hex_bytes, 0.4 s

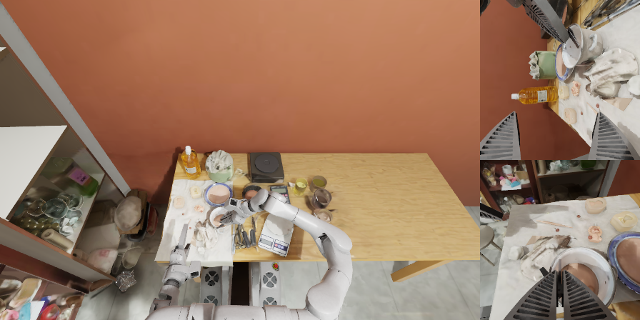R -93 1114 509, -61 79 6, 12 2 99, 7. L -253 1061 410, 3 37 93, -1 93 -37, 119. Camera 1241, 0 77 64, 100 0 0

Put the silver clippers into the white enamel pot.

7609969F886C744783FFF800800800800800800029
